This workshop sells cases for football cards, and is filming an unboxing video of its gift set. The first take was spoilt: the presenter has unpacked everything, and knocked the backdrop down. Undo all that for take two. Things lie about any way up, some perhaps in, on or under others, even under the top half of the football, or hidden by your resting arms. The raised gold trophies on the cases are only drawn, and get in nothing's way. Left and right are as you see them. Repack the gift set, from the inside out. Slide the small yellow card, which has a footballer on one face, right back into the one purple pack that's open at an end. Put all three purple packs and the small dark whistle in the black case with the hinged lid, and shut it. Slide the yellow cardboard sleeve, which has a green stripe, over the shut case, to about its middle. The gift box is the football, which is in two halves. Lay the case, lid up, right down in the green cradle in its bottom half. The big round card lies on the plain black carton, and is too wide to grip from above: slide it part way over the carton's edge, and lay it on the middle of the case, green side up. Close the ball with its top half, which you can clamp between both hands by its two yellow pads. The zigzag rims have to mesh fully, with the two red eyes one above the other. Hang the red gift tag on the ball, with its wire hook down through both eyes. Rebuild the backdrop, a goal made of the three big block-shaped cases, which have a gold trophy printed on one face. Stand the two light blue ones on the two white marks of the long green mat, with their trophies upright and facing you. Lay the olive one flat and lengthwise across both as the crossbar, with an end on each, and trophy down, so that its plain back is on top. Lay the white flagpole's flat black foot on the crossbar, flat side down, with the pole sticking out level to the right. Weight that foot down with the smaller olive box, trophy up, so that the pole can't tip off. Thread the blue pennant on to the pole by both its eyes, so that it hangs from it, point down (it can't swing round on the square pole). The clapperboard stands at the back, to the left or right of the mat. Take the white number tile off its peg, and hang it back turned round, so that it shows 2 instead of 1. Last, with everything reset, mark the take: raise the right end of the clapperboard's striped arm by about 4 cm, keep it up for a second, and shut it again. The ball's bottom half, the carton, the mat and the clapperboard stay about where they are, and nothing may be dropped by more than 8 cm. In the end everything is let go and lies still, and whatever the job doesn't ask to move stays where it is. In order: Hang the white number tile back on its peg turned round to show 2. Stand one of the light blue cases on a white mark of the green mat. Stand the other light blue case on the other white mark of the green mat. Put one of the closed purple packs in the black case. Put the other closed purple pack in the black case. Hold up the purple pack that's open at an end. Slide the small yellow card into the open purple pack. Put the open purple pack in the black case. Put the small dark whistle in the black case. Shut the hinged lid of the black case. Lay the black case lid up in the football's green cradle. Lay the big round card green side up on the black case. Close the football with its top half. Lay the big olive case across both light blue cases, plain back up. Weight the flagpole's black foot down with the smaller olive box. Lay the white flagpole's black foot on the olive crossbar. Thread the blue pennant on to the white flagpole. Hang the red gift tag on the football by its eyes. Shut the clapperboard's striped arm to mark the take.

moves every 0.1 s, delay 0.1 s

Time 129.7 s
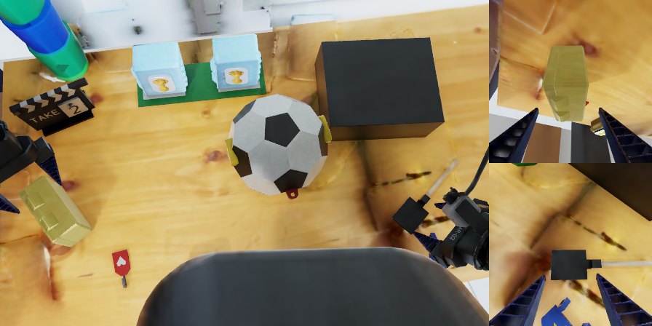C575 R582713276455579542568500574071e621596216 L402698282523591465579503561084e389614248

L506521490
L506521489500499500500
L507522489e499505494
L506518491
L503513493
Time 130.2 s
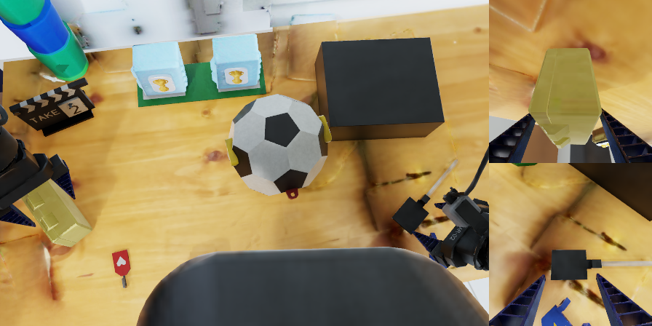C575 R582713276455579542568500573071e621596216 L405708277523591465579504562084e389618246

L502507497500500500460
L502503497500500500460
L501501499500500500460
L500501499500500500460
L500501499500500500460
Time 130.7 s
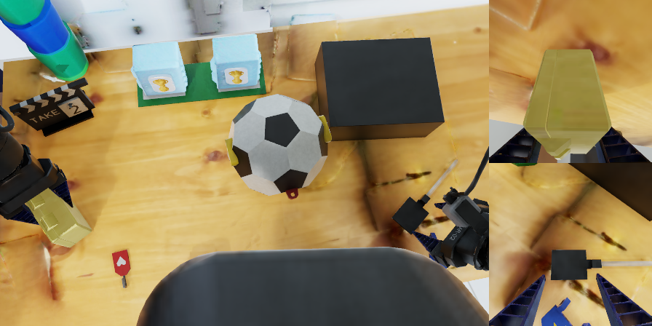C575 R582713276455579542568500573071e621596216 L406710277523591466579503562056e389618245

L500501499500500500460
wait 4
L503488503
L507475506
L523467524501501499490
L537468538502501498490
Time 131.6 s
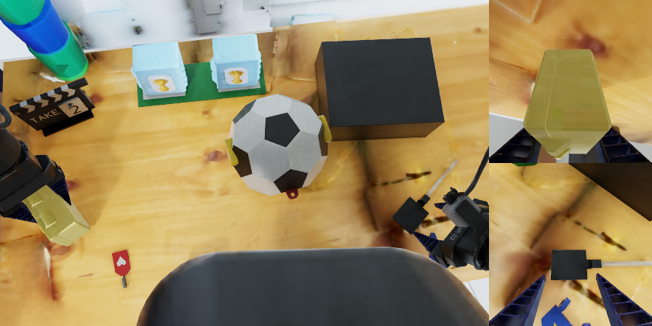C575 R582713276455579542568500573071e621596216 L408702279523591465578505562056e390616248

L545471546503500497490
L543473546503499498490
L545474547507498497490
L545474547510497496490
L544473546513494495490
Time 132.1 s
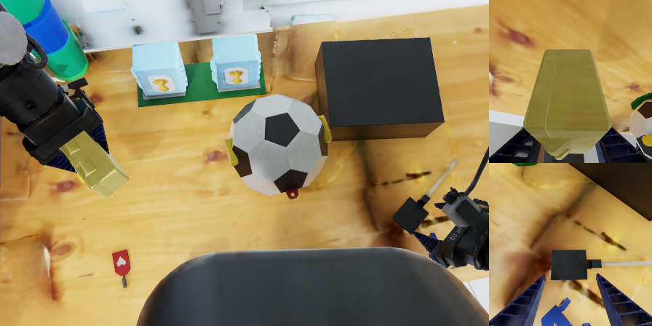C575 R582713276455579542568500573071e621596216 L431689303528593475576494565056e399613259

L545471546516492494490
L544470545520491492490e491493495
L544469545523490491490
L543471543524489491490
L544471543526488491490
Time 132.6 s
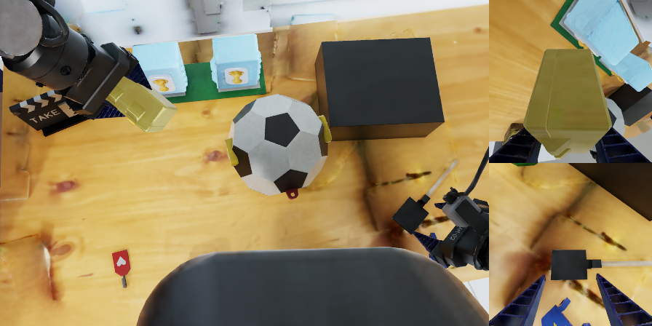C575 R582713276455579542568500573071e621596216 L454675327541590516559460570056e398612258

L543473543527488490490
L543475543527488489490
L534487535527489488490
L527497526528490488490e508546475
L513510515527489488490e514560461
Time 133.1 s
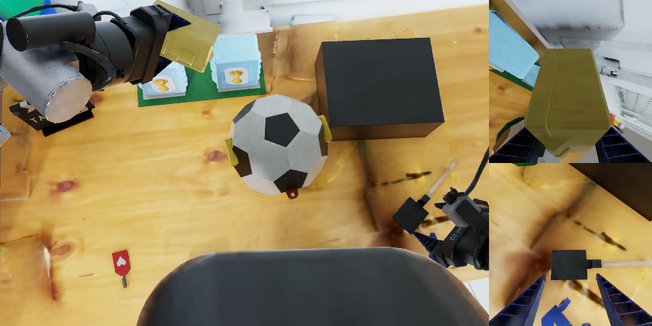C575 R582713276455579542568500573071e621596216 L470666349545559567533419549056e400625249

L509511508527489486490
L502516503525488486490
L500518503525487485490
L496521503521488488490
L495525502517490490490
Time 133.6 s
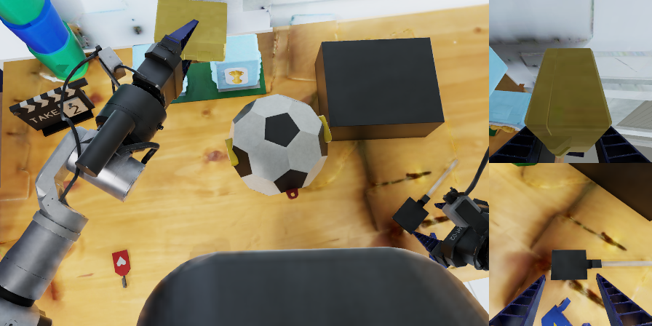C575 R582713276455579542568500573071e621596216 L474672352538509592505400508056e416651230

L496521503509494495490
L498522501
L498508502
L501501502
L502498501
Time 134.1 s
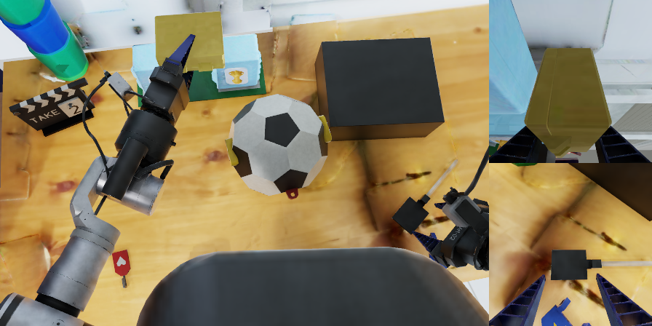C575 R582713276455579542568500573071e621596216 L472679353533501594500400501056e427655228

L502498501
L501498501
L501498501
L501499501
L501499501
L501498501
L502498501
L501498501
L501498501
L501498501
L502498501
L502498501
L501498501
L501498501
L501498501
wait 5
L501502501501499499490
L502504502
L501507503500498499490
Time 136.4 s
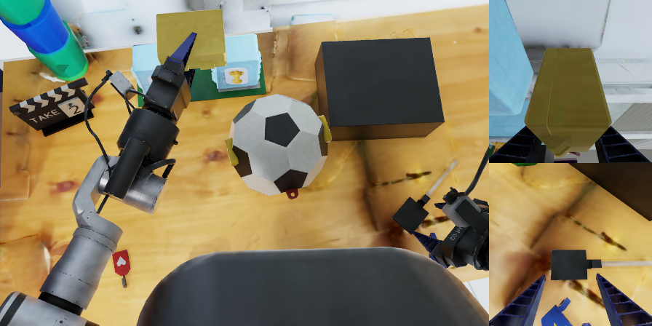C575 R582713276455579542568500573071e621596216 L473679353533499595499400499056e428655228

L499507503
L500507502
L499505501
L500505500
L500506500
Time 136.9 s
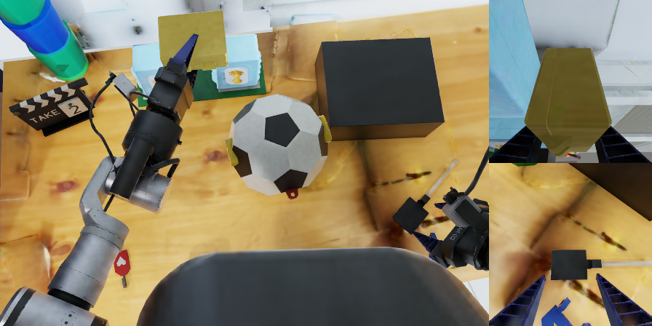C575 R582713276455579542568500573071e621596216 L473681354531499595499400499056e431655230

L500506500
L500507499
L500500500
L500500500500500500490
hold
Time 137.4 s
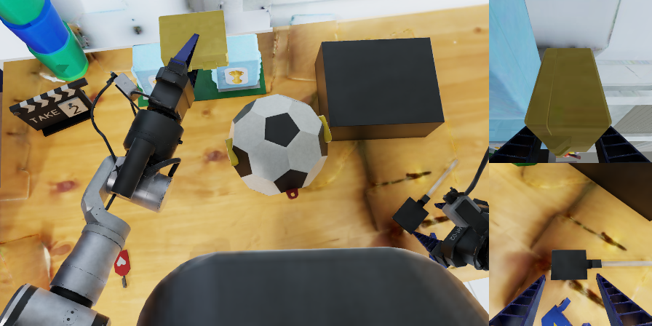C575 R582713276455579542568500573071e621596216 L473681355531498595499400498056e431655231

L498503499
L500501500500500500521
L500501500500500500521
L500501500500500500518
L499502499
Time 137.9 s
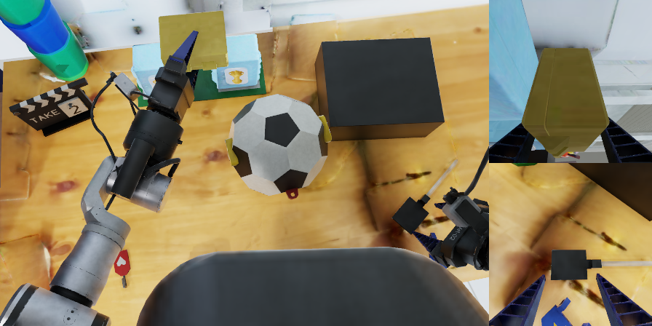C575 R582713276455579542568500573071e621596216 L473681355531497595499400498076e431655230

L499503499
L499503499
L499503499
L499503499
L500503499
L500503499
L499502500
L499502500
L499503499
L500503499
L500502499
L499502500
L499502500
L499502499
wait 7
L496501488
L492501476
L489502465499500500527
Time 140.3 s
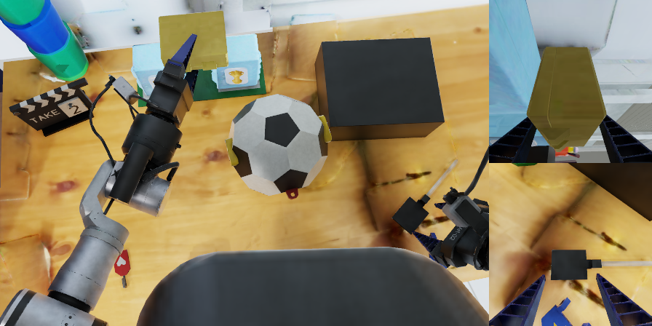C575 R582713276455579542568500573071e621596216 L471682350531498595498400498076e429656224

L488501461499500500527
L492507453488500502516
L496512446477500504500
L501509443473501503500
L502509445471501503500
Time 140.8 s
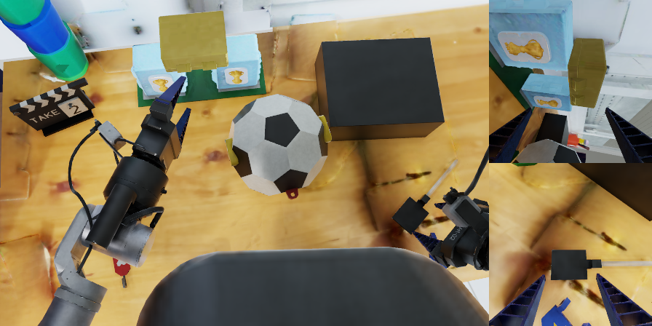C575 R582713276455579542568500573071e621596216 L468688325531527591503404527103e421656203

L503510445470502502500
L504509443470502501500
L504510441470501500500e500497489
L505509440470501498500e503499494
L505509439470499494500
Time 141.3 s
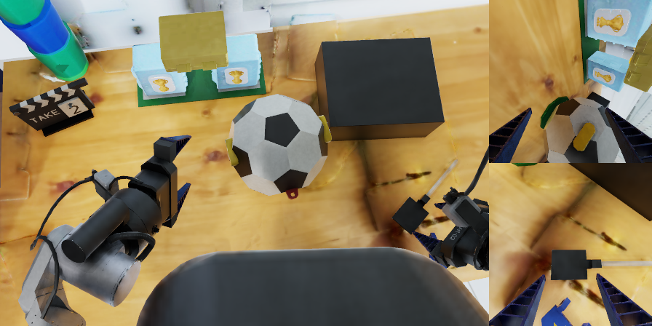C575 R582713276455579542568500573071e621596216 L470696294533573560506435576103e418653192

L504509440471498493500
L503510439472497491500
L503509439473496490500
L501510440474495490500
L502509443476494490500
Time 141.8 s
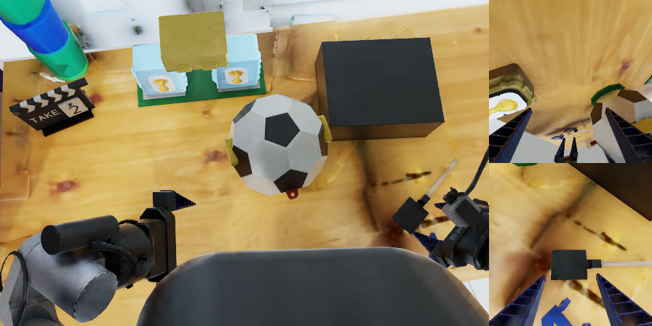C575 R582713276455579542568500573071e621596216 L473701261545587520494481598103e417651187

L501509453482493493500
L500510461487493496500
L501508473493492499500
L501506483498492501500
L502502492500496500500
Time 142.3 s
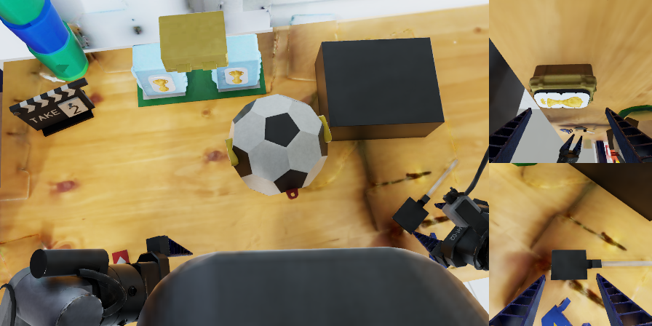C575 R582713276455579542568500573071e621596216 L473705244549587509480501598103e419646176

L501500497
hold
hold
hold
R500508498500501501500 L504508503501500500500
R499515497 L507516505502500500500
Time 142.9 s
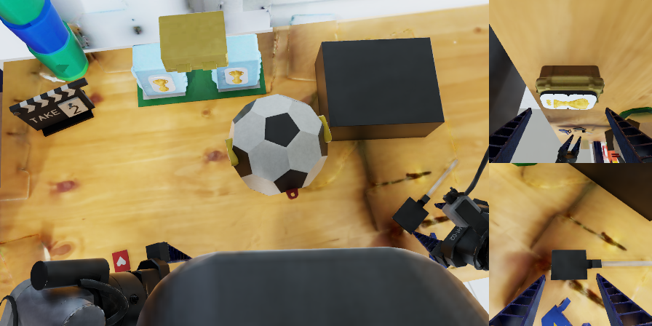C575 R581714276455578542568500573071e620597216 L474706243549587510480500598103e420645173

R500514498 L508521503
R500510500 L507522502
R500505502 L506519501
R500502500 L504515500e496502505
L502507500500500500460e494500504
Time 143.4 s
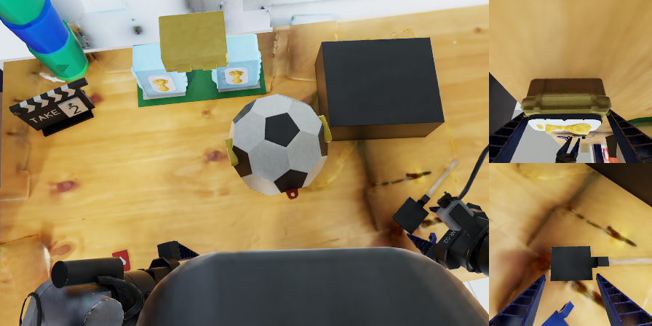C575 R581718275455579542569500573071e620601215 L477715245549586511479499598103e423647174

L500503499500500500460
L500501500500500500460
L500501500499500500460
L500501499499500500460
hold
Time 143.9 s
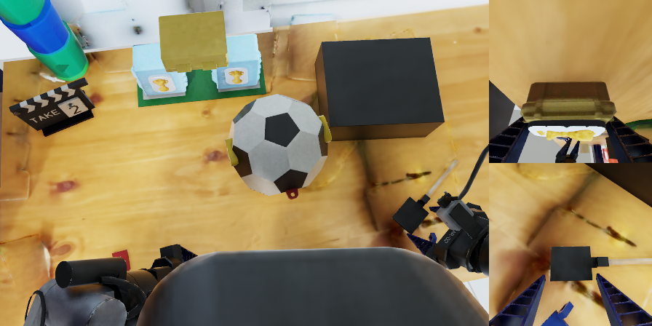C575 R581718275455578542569500573071e620602215 L477716245549586511479499598090e422647175

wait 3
R500502500
R500505500
R499506501
R499505501
R500505501
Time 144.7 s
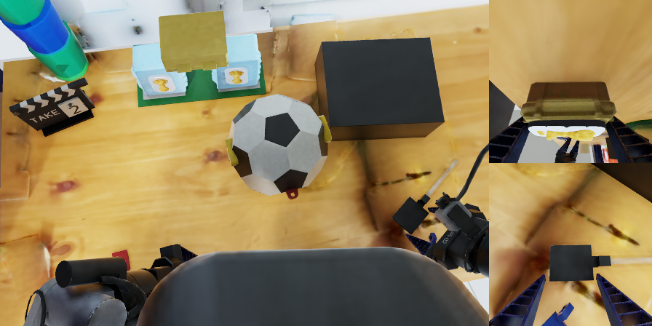C575 R581720275455578542568500573071e620603215 L477716245549586511479499598090e422647175

R500506501
R500500500
R500500500
hold
R499498501
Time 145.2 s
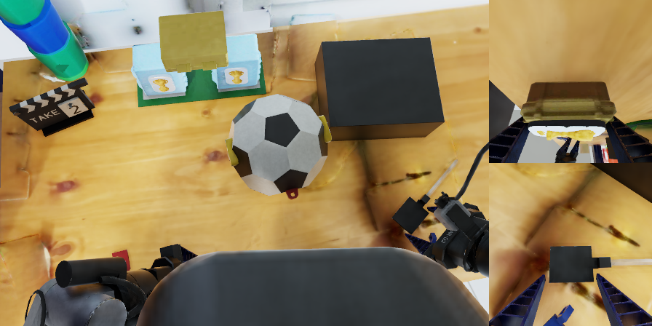C575 R581720275454578542568500573071e619603216 L477716245549586511479499598090e422647175

hold
hold
R501499501500500500460
R501499501500500500460
R500499501500500500460
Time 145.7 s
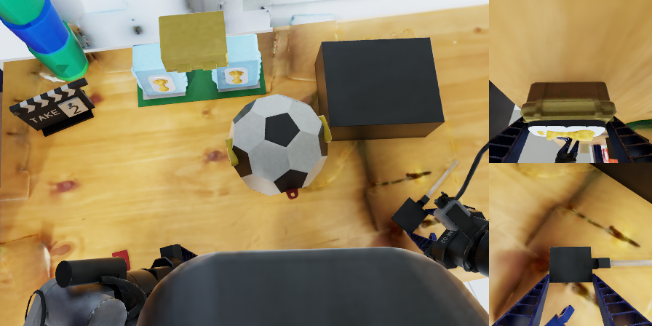C575 R581720275454578542568501573059e620603216 L477716245549586511479499598090e422647175

R500499500500500500460
R501499501500500500460
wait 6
R499485501
R497471502501500501490
R482459512501504504490
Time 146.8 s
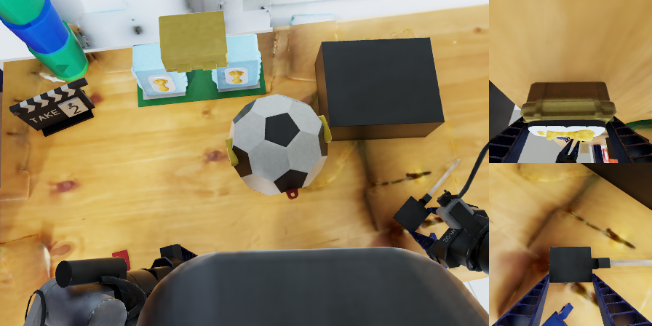C575 R581714276454578543568500573059e620598217 L477716245549586511479499598090e422647175

R468455520500508506490
R457453528500509507490
R454455531500509508490
R453457532501509508490
R453458532501510507490
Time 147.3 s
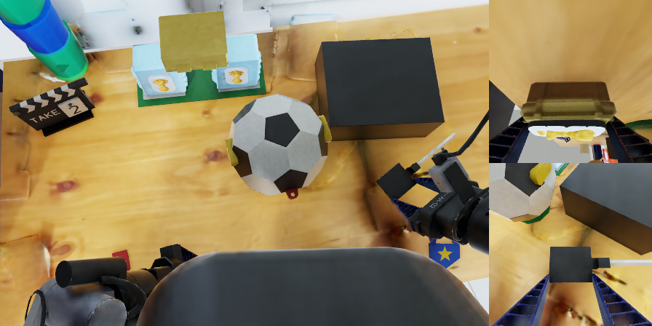C575 R562691291454572551580510559059e620586225 L477716245549586511479499598090e422647175

R451459532500510507490
R450460533500508507490
R448464534499507505490
R446467535499507504490
R442473535499505503490e482533542
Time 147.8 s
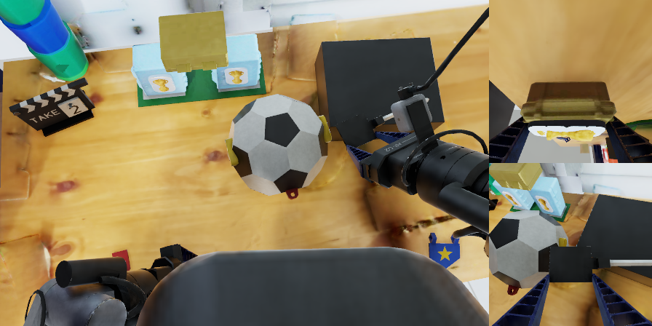C575 R539673308457570558588519543059e614587241 L477716245549586511479499598090e422647175

R440479535499505502490e474540547
R440485535499505500490
R439488534499503499490
R438491533499503498490
R439493533499504497490
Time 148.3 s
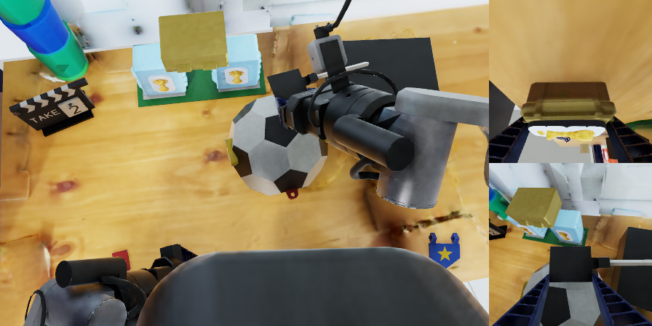C575 R508666325462571559591519536059e594602264 L477716245549586511479499598090e422647175

R438494532498506495490e426517540
R440495533498508494490e417512533
R443495531499511492490
R450496530500514489490
R460503523500512489490
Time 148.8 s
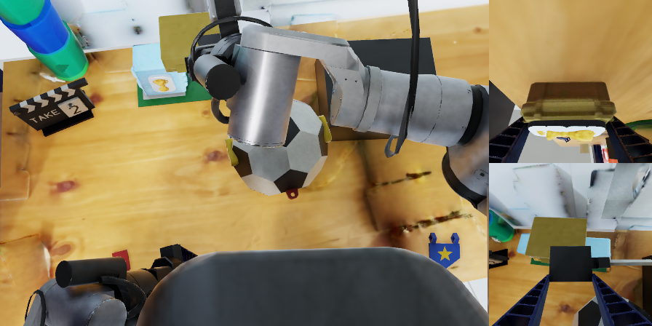C575 R478665341481577561598508520059e557606280 L477716245549586511479499598090e422647175

R471509519499510491490
R489515511499506495490
R498516504
R503512500
R500506498
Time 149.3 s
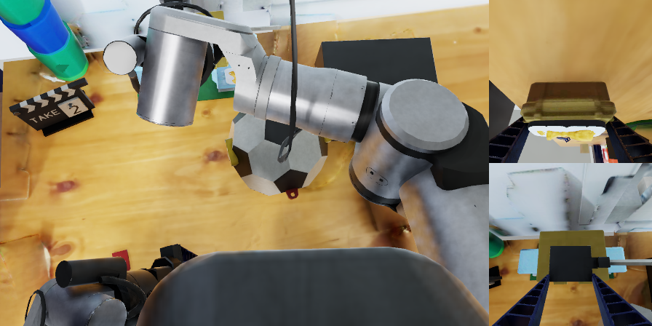C575 R472670346493578562599501511059e535605279 L477716245549586511479499598090e422647175

R498502498
R498502498
R499502498
R499501499
R499502499
R499502498
R499501498
R499502498
R499502498
R499502498
R499502498
R499502498
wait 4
R500502501
R499505501
R499505502
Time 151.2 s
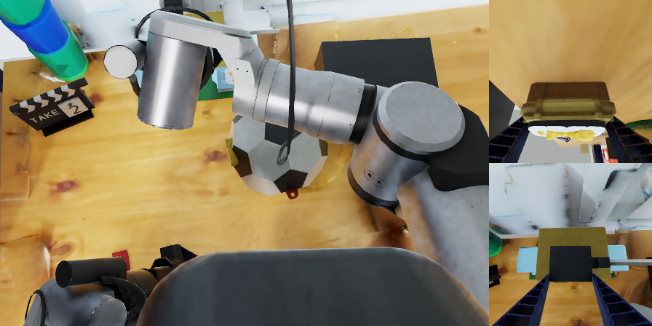C575 R471671345493578562599501511059e534606279 L477716245549586511479499598090e422647175

R500505501500500499490
R501506501
R500504501
R501504501
R500505501e499495501
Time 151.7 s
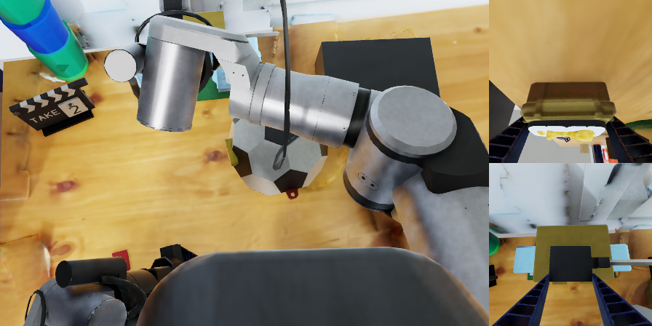C575 R471673346493578562599500511059e533606278 L477716245549586511479499598090e422647175

R500507500e499495501
R500500500
R500500500
hold
hold
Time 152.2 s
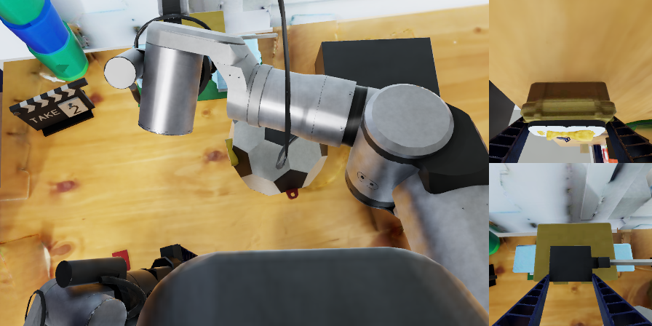C575 R470675345493578562599500511059e532605278 L477716245549586511479499598090e422647175

hold
R500499500
R500499500500500500514
R500499500500500500509
R500499500500500500507
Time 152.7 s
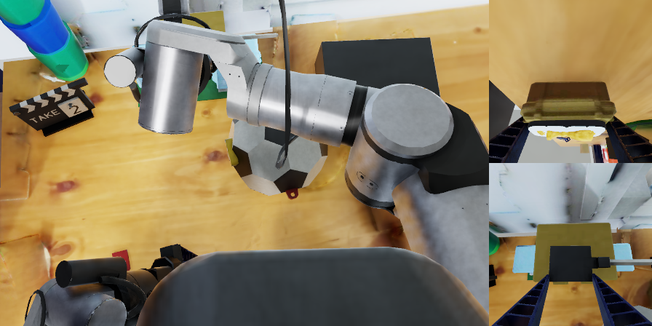C575 R470675345493578562599500511068e533605279 L477716245549586511479499598090e421647175

hold
hold
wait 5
R503491492499499500510 L500487501
R506481483498499500510 L500474502
R524482475489499503506 L498463523499494499490
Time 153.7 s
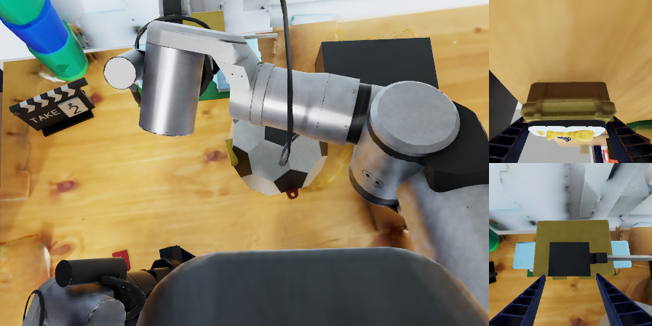C575 R472671342494579560599499511076e538604280 L477712244549587510479501598090e421648178

R541488468479498505500 L496460541497488497490
R556494470475499505500 L495460555498485496490
R554499469474498505500 L493463557497484496490e492516553
R556502471476498505500 L493465560496484496490e487512558
R557502472478499504500 L491468559495484497490
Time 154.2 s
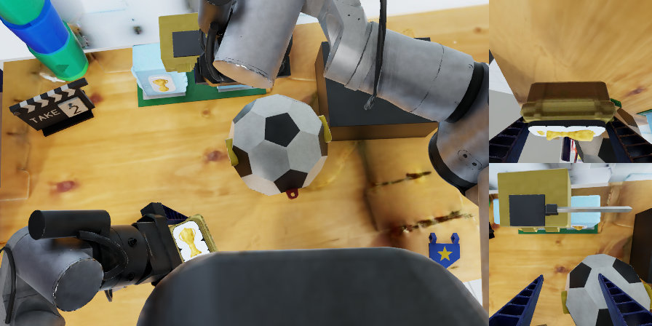C575 R497668325484596521598513513077e562601281 L474694268551585514454513588090e421654196

R557503471482500503500e543509488 L493468559496483496490
R557503471486500502500e543509484 L494467559497482496490
R557506469488500501500 L494467558497481497490e491493552
R556507470490500500500 L494467558498481497490e488488551
R555514469490500499500 L493467558501479500490
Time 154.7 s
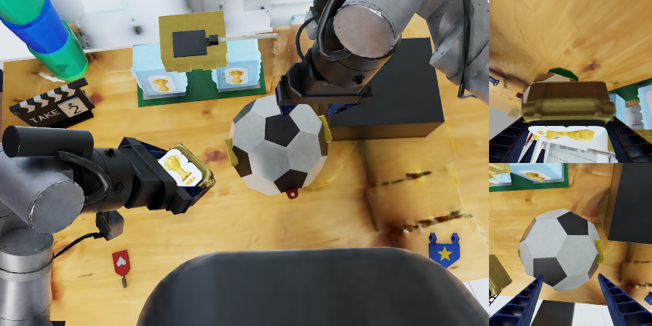C575 R526670310481598496598519510077e584604273 L470678297550583525428524565090e420654223

R553519468490500499500 L494467558502477502490
R551525467490501498500 L496467557504477502490e504484543
R550528468491501497500 L496469558505478503490e502480542
R549531468491501496500 L495475560504478506490
R548533467491502495500 L497478561503478507490
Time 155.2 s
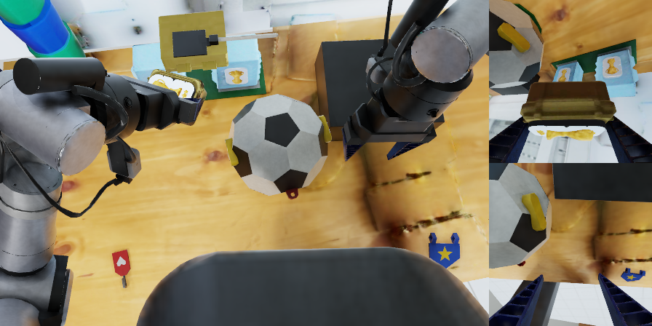C575 R551682294485597480598517507077e598606262 L466664327528584547406516529090e423645246

R548534467492502495500 L500483555501477509490
R548534468492502494500 L500488550499476511490e526464545
R548534468492503494500 L502499538499481509490e519469533
R548534468492503494500 L499507529500486508490
R548533468492502494500 L499514513499493504490
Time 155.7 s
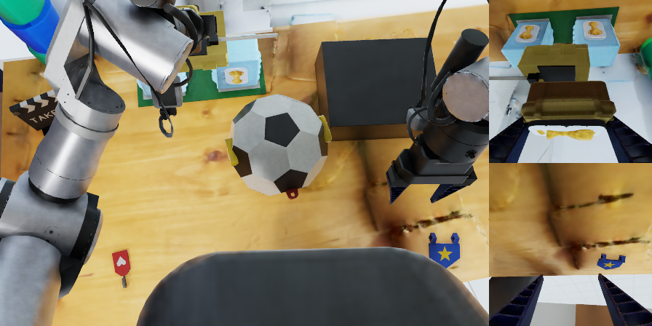C575 R575698278493594467600508503077e605609253 L464662350496586551400501491090e432633263

R545532469493502494500 L504513504
R538526474494502495500 L501508500e492498501
R532521478495502496500 L501502500e490495503
R522515486497501497500 L499497502
R514512489497501498500 L502497501
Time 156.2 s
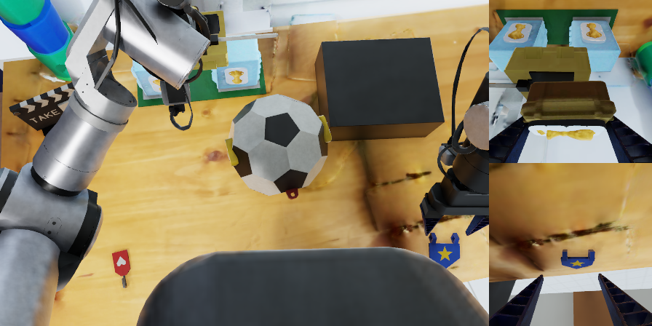C575 R592710266499591458600501500077e607612249 L465665351495586550401500489090e433631265

R506507494 L501498500
R503503497 L501498501e496497501
R501501499 L501498501
R501501499 L501497501
L502498500
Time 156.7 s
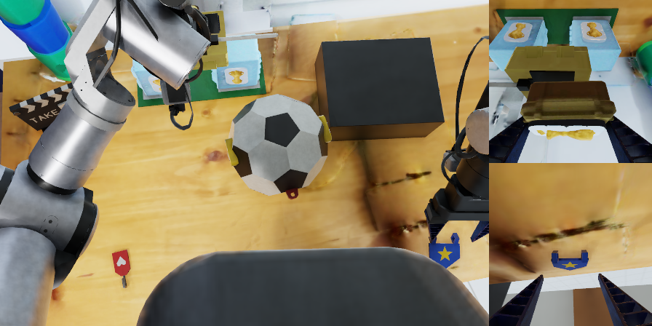C575 R594712265500590457600500499077e607613248 L465665351495586550401500489090e432630265

L501498501
L501498501
L501498501
L501498501
L501498501
L501498500
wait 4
L501502500500501500490
L502505501
L502507500499502499490
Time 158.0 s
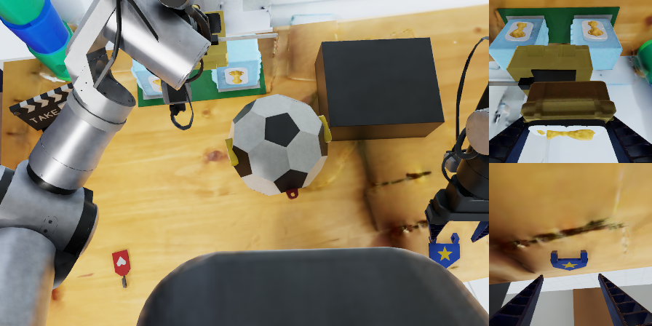C575 R594712265500590457600500499077e607613248 L465665351495586551400500491090e432630265

L501509499
L500508500
L499506500e494498500
L500506500e493498500
L499507500
